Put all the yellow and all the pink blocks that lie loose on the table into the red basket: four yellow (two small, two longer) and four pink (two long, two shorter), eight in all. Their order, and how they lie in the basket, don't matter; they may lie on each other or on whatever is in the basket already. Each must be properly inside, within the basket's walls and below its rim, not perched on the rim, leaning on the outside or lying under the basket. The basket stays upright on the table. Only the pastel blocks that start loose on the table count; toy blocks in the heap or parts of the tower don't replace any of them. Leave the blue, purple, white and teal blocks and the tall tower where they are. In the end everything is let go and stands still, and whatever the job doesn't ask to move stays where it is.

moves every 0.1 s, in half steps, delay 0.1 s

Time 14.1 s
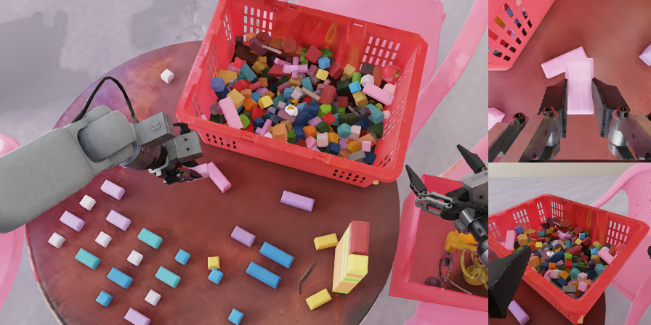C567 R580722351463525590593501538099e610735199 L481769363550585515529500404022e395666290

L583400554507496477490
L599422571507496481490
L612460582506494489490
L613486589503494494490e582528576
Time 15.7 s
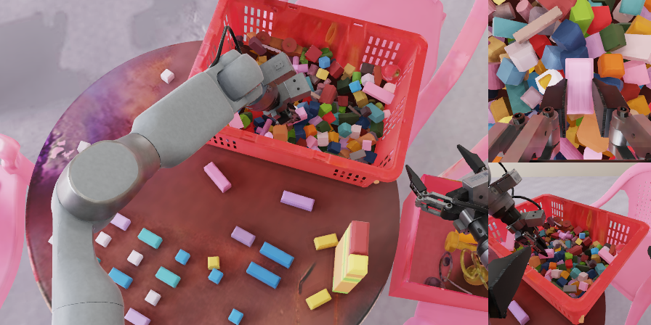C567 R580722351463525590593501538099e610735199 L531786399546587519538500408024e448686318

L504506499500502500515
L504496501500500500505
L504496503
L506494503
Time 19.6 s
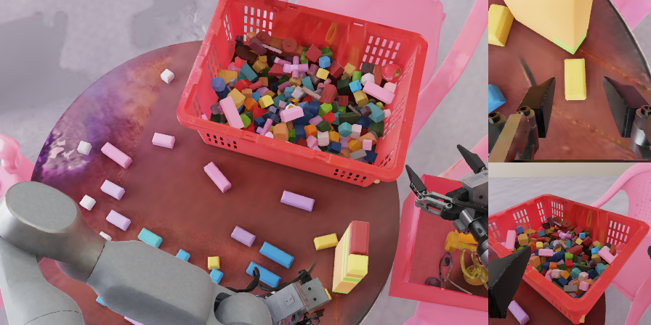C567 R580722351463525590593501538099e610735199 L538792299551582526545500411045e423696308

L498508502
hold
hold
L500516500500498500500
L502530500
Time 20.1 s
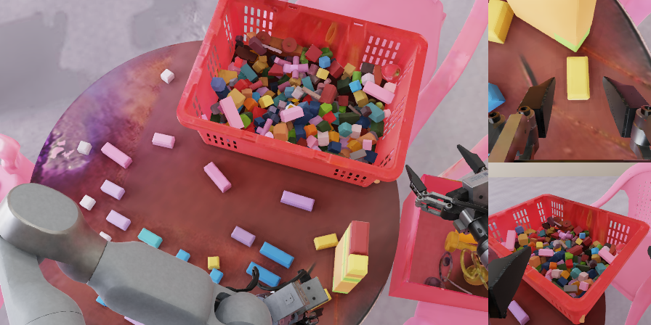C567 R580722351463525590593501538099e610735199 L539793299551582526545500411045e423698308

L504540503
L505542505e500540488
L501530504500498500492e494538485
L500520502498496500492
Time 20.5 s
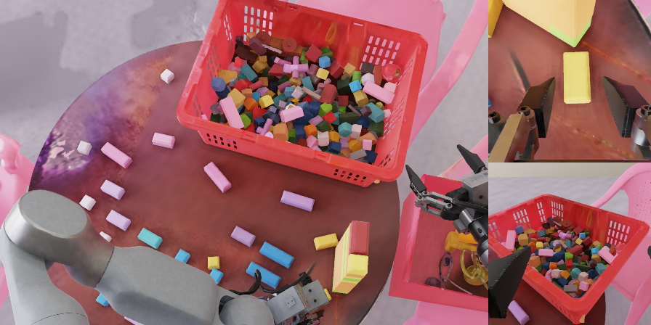C567 R580722351463525590593501538099e610735199 L539801299551582526546500411044e424703307

L501506504500498500460
L499504504500500500461
L500500502500500500472
L500500502500500500478
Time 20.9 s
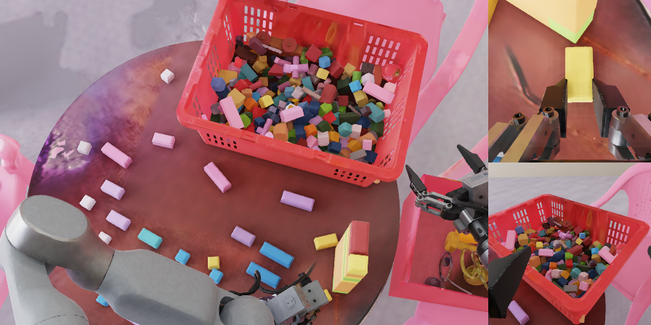C567 R580722351463525590593501538099e610735199 L540802300551582526546499411022e424705306

L498500502502500500478
L498500502502500500478
hold
hold
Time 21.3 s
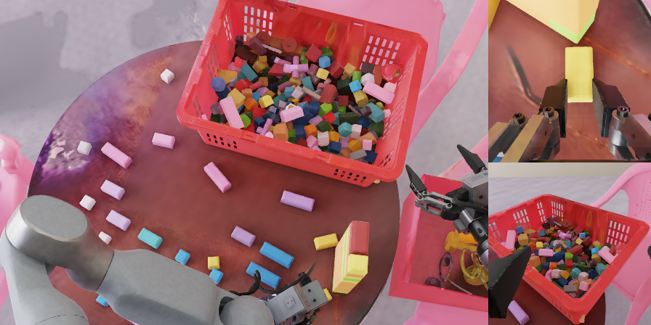C567 R580722351463525590593501538099e610735199 L540802300551582526546500411022e423704306

hold
L498488502
L495476503
L483444520
L471422534
L458404557500498498490e428424480
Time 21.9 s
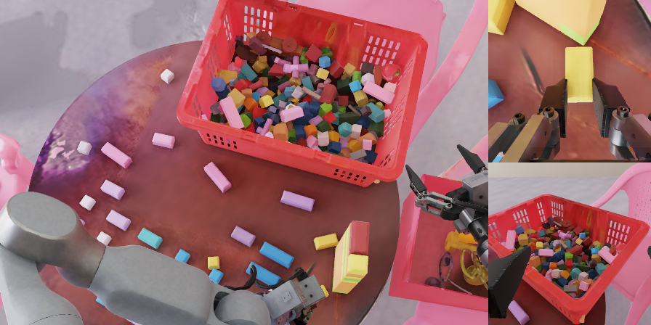C567 R580722351463525590593501538099e610735199 L535793304550582526546500411022e417697305

L446402567500496498490e422416469
L440402584502492498490
L437408590502492500490
L437416600502490500490
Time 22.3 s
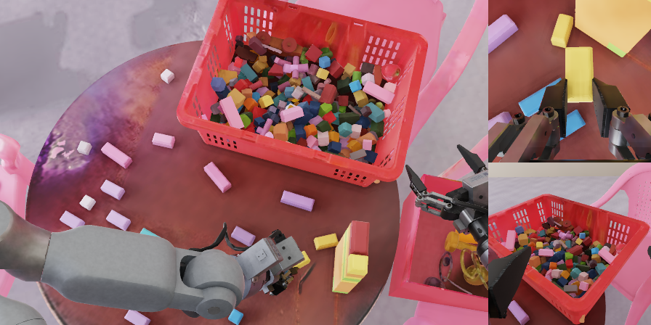C567 R580722351463525590593501538099e610735199 L523775318549582528550499413022e404681298

L436422608502486500490
L439430619502484500490e474426470
L440434625502484500490e489426480
L444444636504482503490
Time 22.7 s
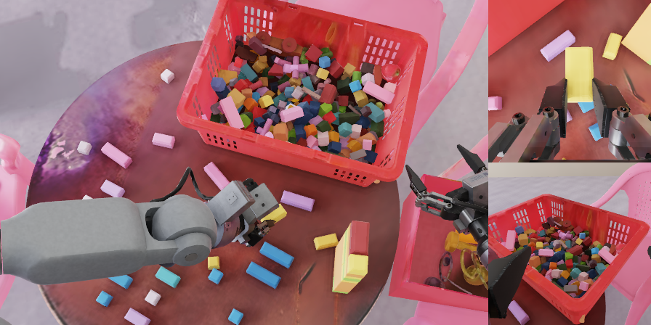C567 R580722351463525590593501538099e610735199 L512760339547582532558498418022e397668292

L448454642502482502490
L463468644502484500490
L470478653502482500490e544470534
L483498651502482500490e562476549
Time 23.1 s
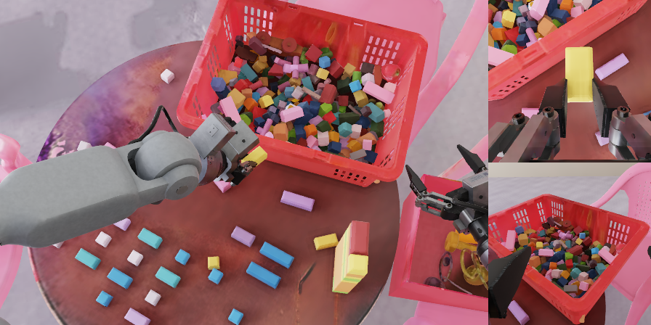C567 R580722351463525590593501538099e610735199 L505754366543583536566498425022e402662295

L488508658504482501490
L495530651502482500490
L502544646500482500490
L507560634500484500490e593542558
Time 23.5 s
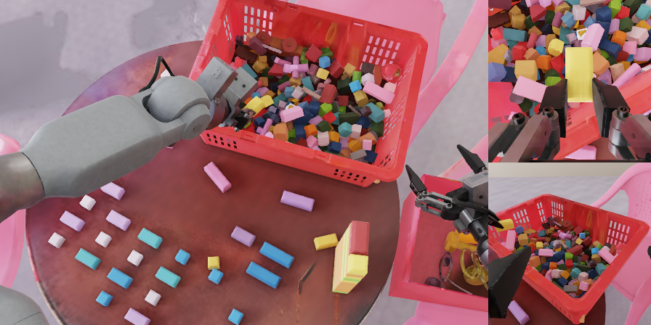C567 R580722351463525590593501538099e610735199 L505760394539583541574499433022e416664306

L508572628502486500490e598554552
L502586603502488500490
L496590582502490500490
L492580555502494500490
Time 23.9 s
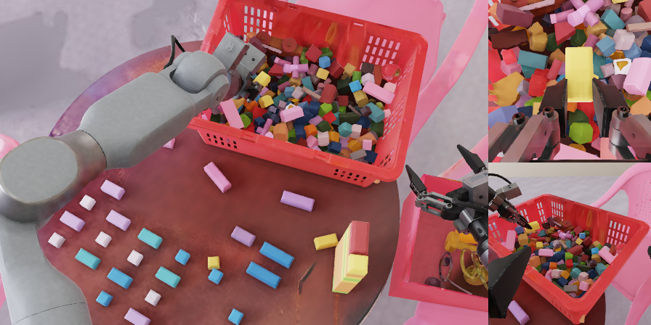C567 R580722351463525590593501538099e610735199 L508776414536582544578499438022e432675314

L495566538
L493542521
L494526511
L497512508500498500518
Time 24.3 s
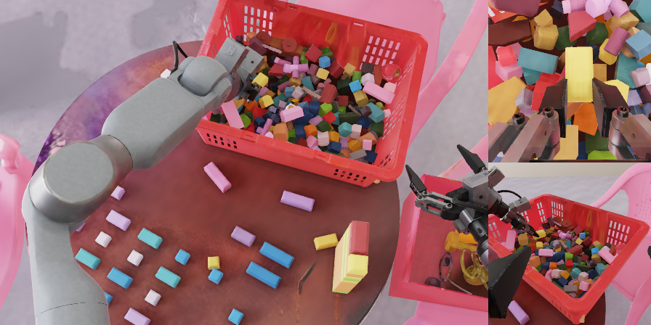C567 R580722351463525590593501538099e610735199 L508785419536582545579500439022e439683316

L500506502500498500518
L502502500500500500515
L502502498500500500505
hold
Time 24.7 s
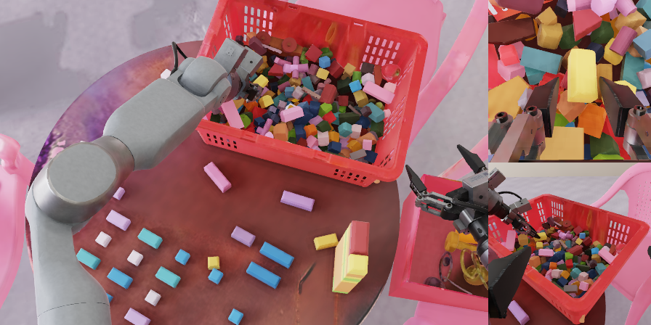C567 R580722351463525590593501538099e610735199 L507786419535582546579500439039e440684316

hold
hold
hold
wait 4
L497486492
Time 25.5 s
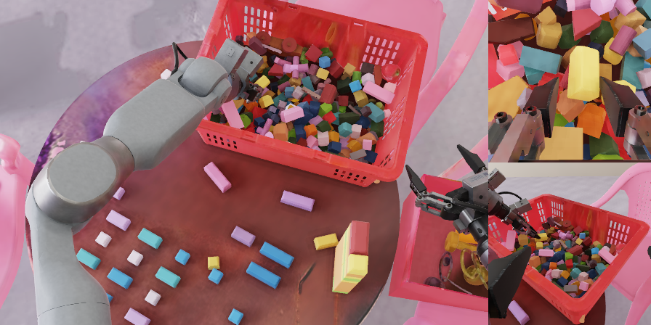C567 R580722351463525590593501538099e610735199 L507786419535582546579500439039e438683316

L494470483
L489436460500498500500
L489412438
L493400408498492502500
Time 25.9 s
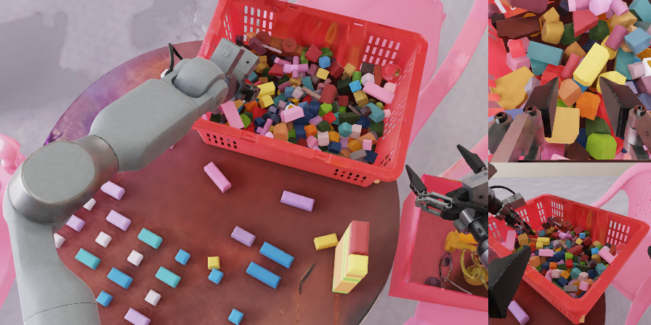C567 R580722351463525590593501538099e610735199 L504776413533582547581500442039e430676313

L493402390496486501500
L496416370494484501500
L489430363492478503500
L487456353492476503500
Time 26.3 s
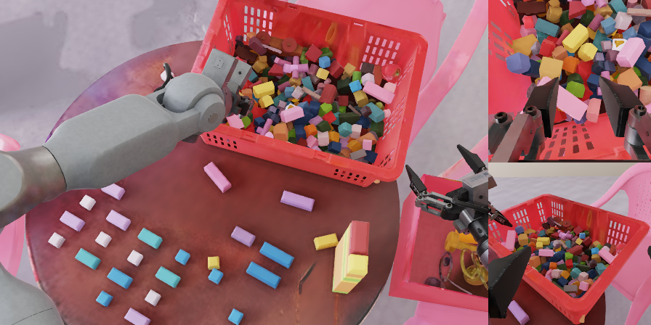C567 R580722351463525590593501538099e610735199 L499759391523584548590500457039e414665305

L485472352493476503500
L479506350492476503505
L482526354492476501505
L479556360492474503505
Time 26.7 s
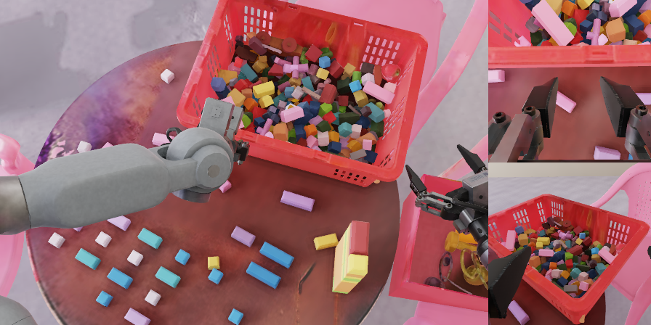C567 R580722351463525590593501538099e610735199 L494757363512587548597499476043e406664300

L479576366490474503500e488562500
L480590372490474501500e491578505
L481594380490474499500
L482596388492480501500
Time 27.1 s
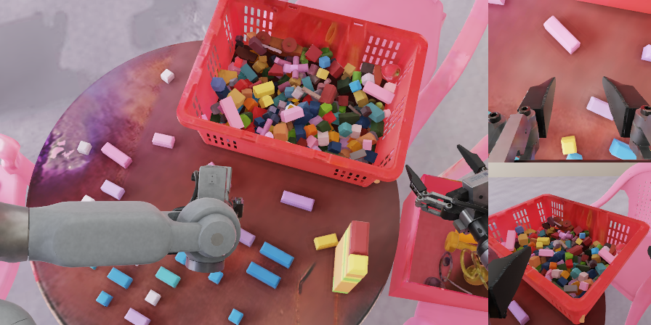C567 R580722351463525590593501538099e610735199 L489774339502589545600499497045e405674300

L482594396494486501500
L486578415494492499500
L488564430
L492542458
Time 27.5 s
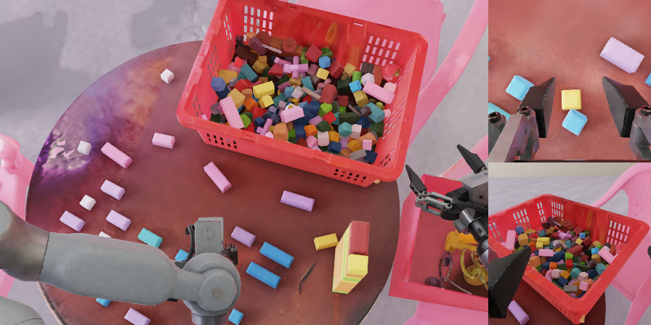C567 R580722351463525590593501538099e610735199 L486789323499590543600499505045e406684301

L492530469e515500510
L497512490e514490512
hold
hold
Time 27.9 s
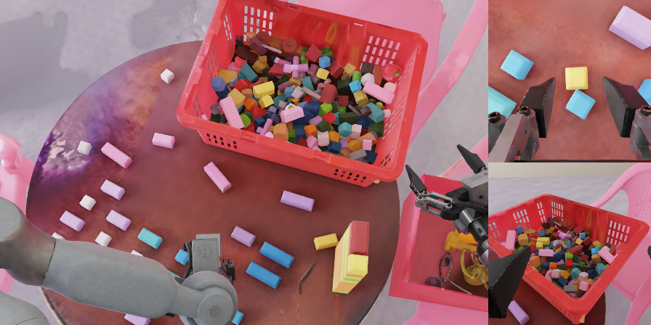C567 R580722351463525590593501538099e610735199 L485793319499591542600499505045e408686302

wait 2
L498514502500496502500
L497530504500494502500
L495540505
L495542507
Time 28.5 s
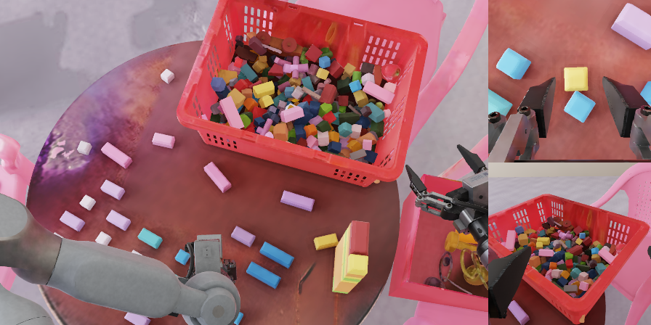C567 R580722351463525590593501538099e610735199 L485798319498591542600500507045e410687303

L497530506500498500493e515506508
L497518504500498500493e515498510
L497506506502498500460
L495504503502498502460
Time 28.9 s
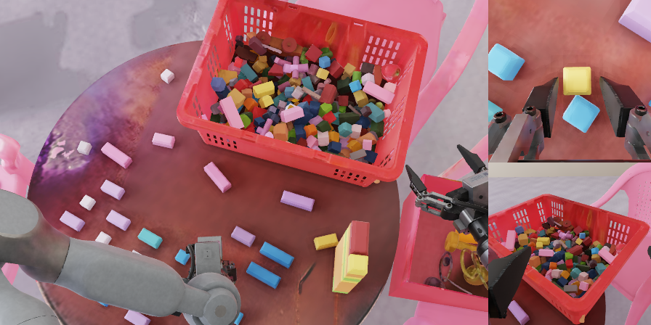C567 R580722351463525590593501538099e610735199 L485802320497591542600499508028e411689304

L498502502500500502472
L498502502500500500479
L498502502500500500479
L498502502500500500479
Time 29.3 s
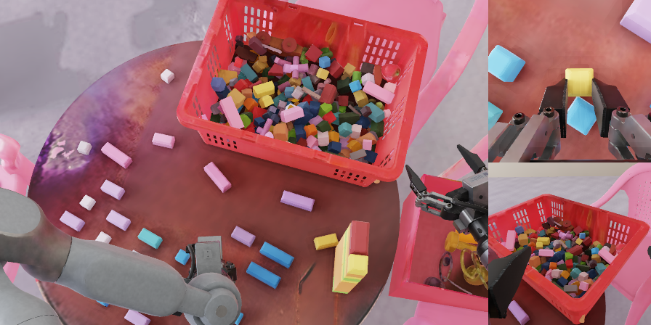C567 R580722351463525590593501538099e610735199 L485802320497591542600500508022e412688304

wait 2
L500486502
L502470502
L508428515
L513398524
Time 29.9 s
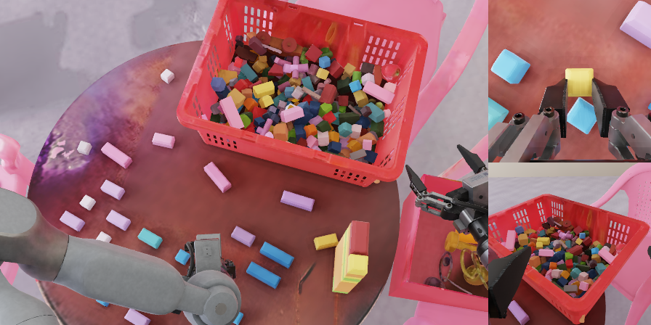C567 R580722351463525590593501538099e610735199 L484796320496591541600501508022e411684303

L523380550502504498490
L527382562502506498490
L534392590504506499490
L534404604506506499490
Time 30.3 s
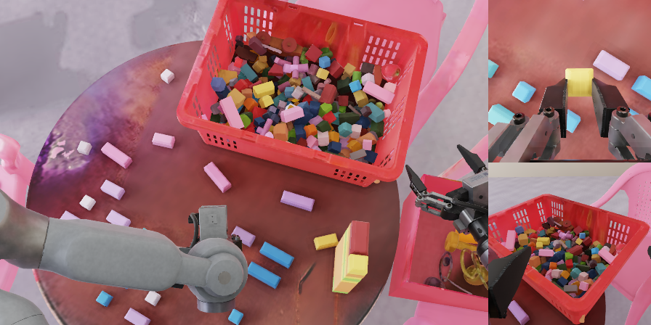C567 R580722351463525590593501538099e610735199 L489774331498591541600500504022e409672303

L538418618506508499490
L539430621504508499490
L540442629504506499490
L540446633502506500490
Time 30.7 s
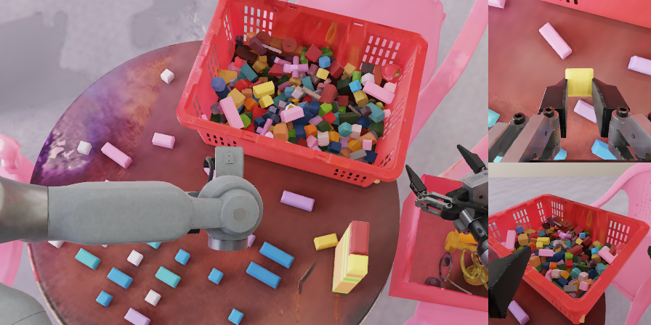C567 R580722351463525590593501538099e610735199 L497761354501590543600500497022e414666305

L538458631502506500490e543518526
L538462633502506498490e544534529
L534498618500504498490
L532518616500504498490
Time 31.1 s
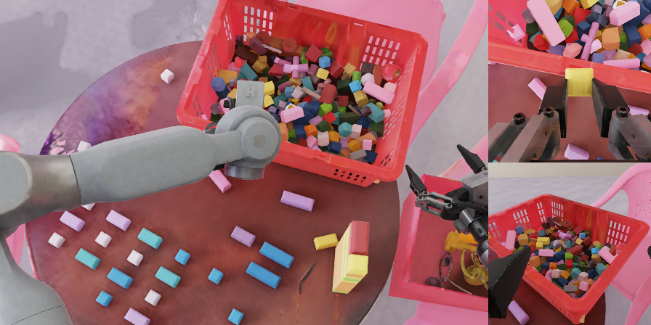C567 R580722351463525590593501538099e610735199 L506755379504590543600500491022e424669311

L525560596498504500490
L516586585500502502490e557570522
L509600562498502502490e548576515
L512598546
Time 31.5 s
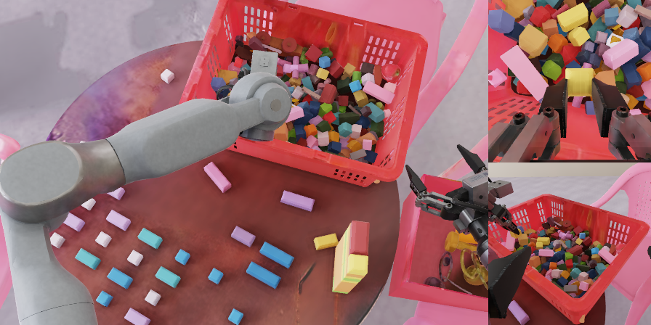C567 R580722351463525590593501538099e610735199 L511770394505591542599500487022e435678315

L505576537
L503566525
L501540518
L503526510
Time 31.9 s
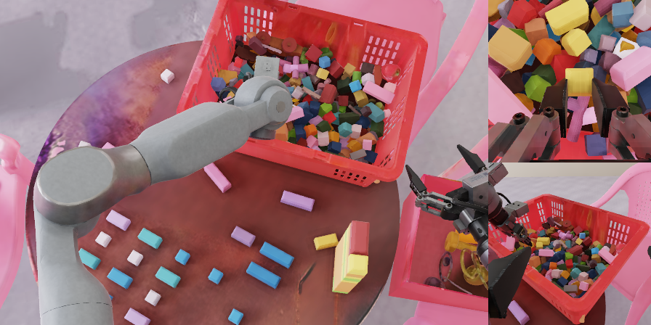C567 R580722351463525590593501538099e610735199 L512783400505591542599500487022e441687316

L501510506500502500518
L502504502500502500518
L502500500500500500516
L502500500500500500505
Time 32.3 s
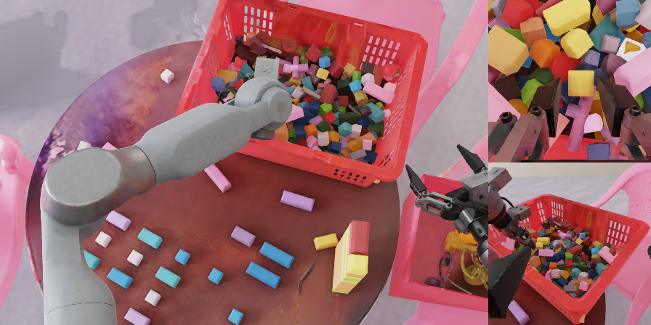C567 R580722351463525590593501538099e610735199 L512785401506591542599500487038e442688316

hold
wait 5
L494486499
L490472499
L470434496500496500500
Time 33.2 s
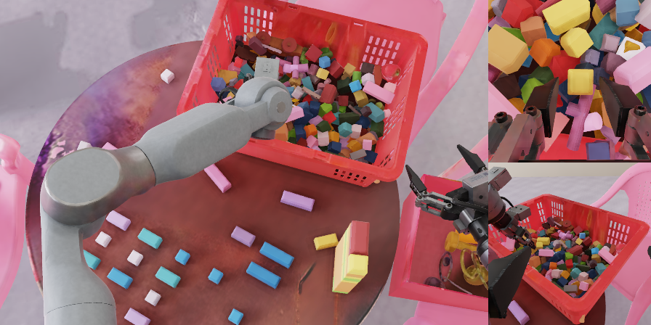C567 R580722351463525590593501538099e610735199 L511783401505591541599500487039e440686316

L455408490500494500500
L431398486502486500500
L417406476502478500500
L401426472500466500500
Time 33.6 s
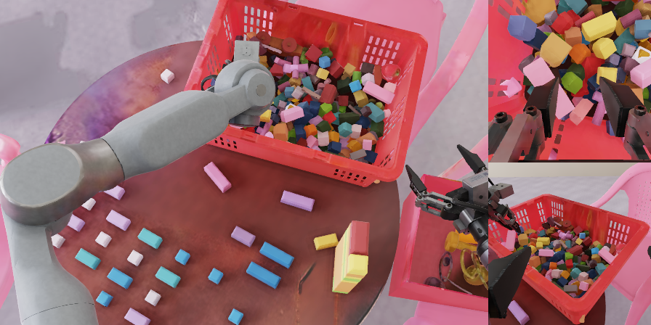C567 R580722351463525590593501538099e610735199 L497765398500591542600500499039e429678313

L393436471500458500500
L385456468500456500500
L381466467502456500500e431506462
L377490466500454500505e435518460
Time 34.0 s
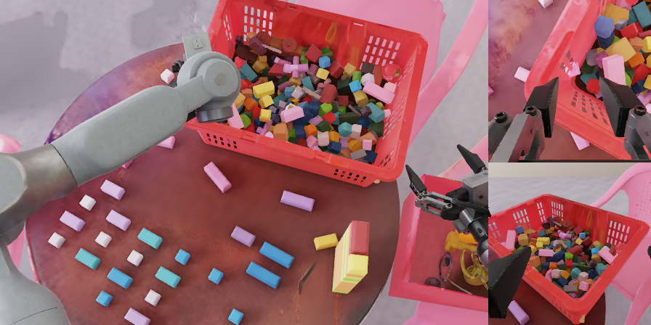C567 R580722351463525590593501538099e610735199 L473755392486591540595501531039e415674307

L381508467500454498505
L387542470500456500505
L395564471500456500500
L407592471498456500500
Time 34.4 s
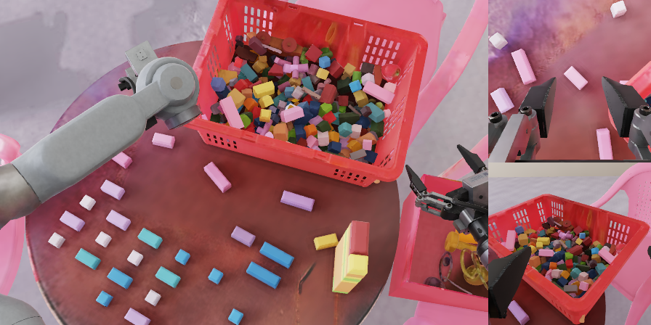C567 R580722351463525590593501538099e610735199 L450762387475591534580499560044e406679301

L411600475500454500500
L422606479500464502500
L430606482498472502500
L443588486498482500500
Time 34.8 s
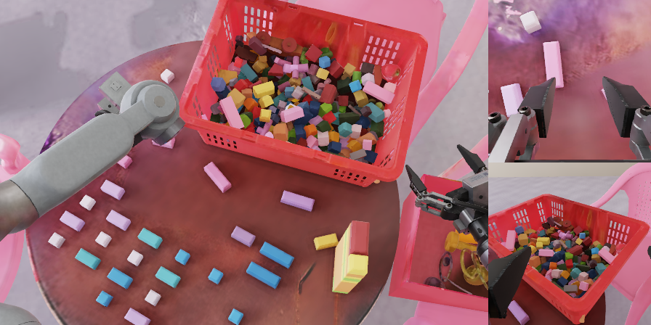C567 R580722351463525590593501538099e610735199 L435782383467591527562499578045e404687298

L453570491500490500500
L468544496
L479530493e495522491
L488512498
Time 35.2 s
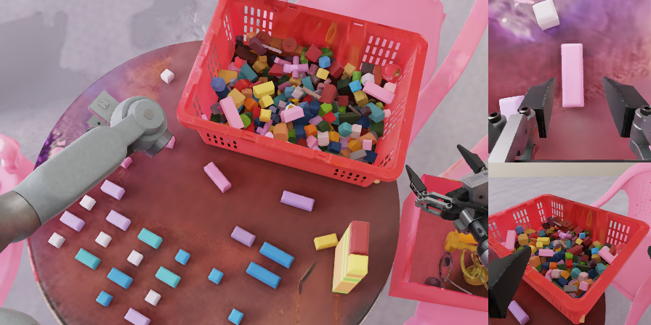C567 R580722351463525590593501538099e610735199 L429792381466591525559499581045e403693297

L494504497
hold
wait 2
L494514499
L492530501500498500500
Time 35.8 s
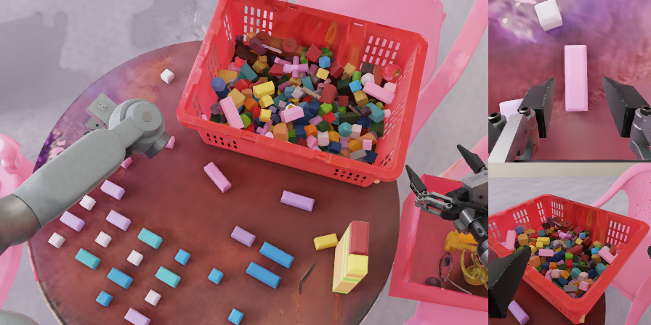C567 R580722351463525590593501538099e610735199 L428794381466591525559499581045e403695296

L492540501
L494540501
L496528501500498502493
L496518499500498502493
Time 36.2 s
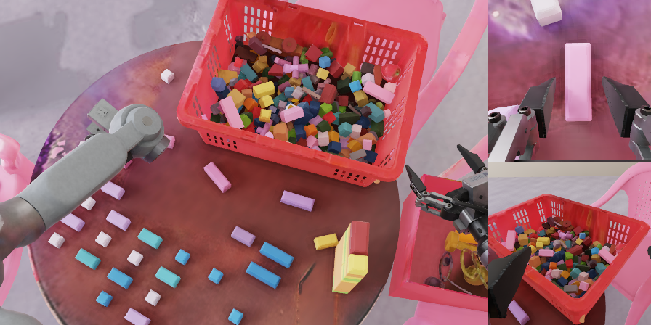C567 R580722351463525590593501538099e610735199 L427801381466591525558500582043e404697296

L500508502500500500460
L498506500500500500460
L498504500500500500472
L500502500500500500478
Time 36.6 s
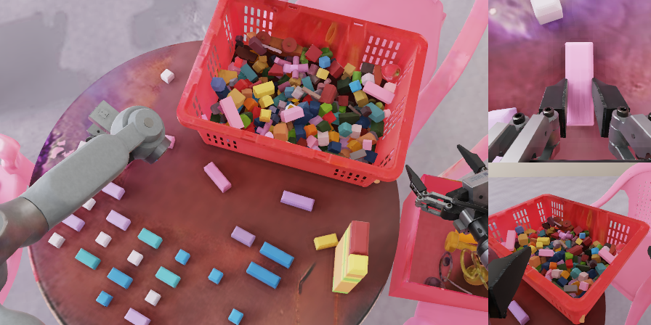C567 R580722351463525590593501538099e610735199 L427802382466591525558500582022e405698297

L500502500500500500478
L500502500500500500478
L504486501
L508470503
L523428511
L536396517502504500490
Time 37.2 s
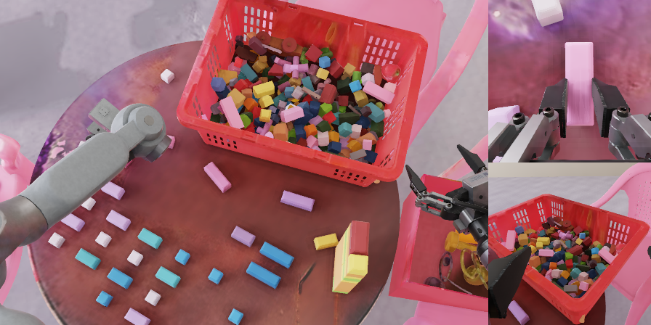C567 R580722351463525590593501538099e610735199 L427796381465591523557501582022e405695297

L553374528504516503490
L561370527503524505490
L572374530507538505490
L582378534511548508490e499448504
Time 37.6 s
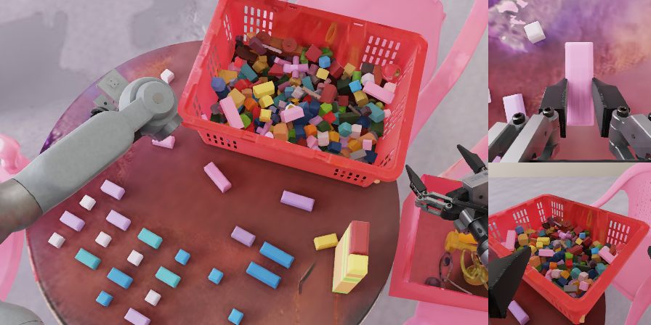C567 R580722351463525590593501538099e610735199 L438771387467589532569500572022e405685300

L596396538513556508490
L607408543513558508490
L621434547515560506490
L628454550515560506490
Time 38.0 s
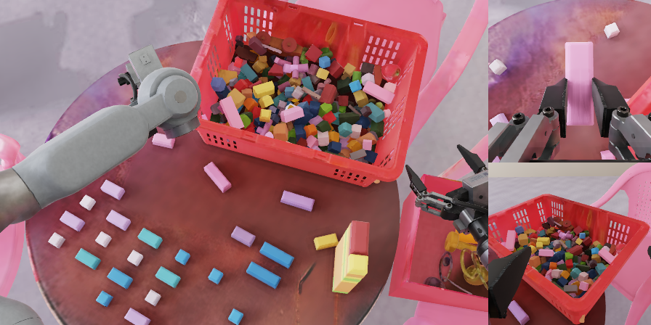C567 R580722351463525590593501538099e610735199 L459753397479583552592499538022e407678302

L628482549516560504490
L630492553516560502490
L624506552514558502490
L624516552514558500490
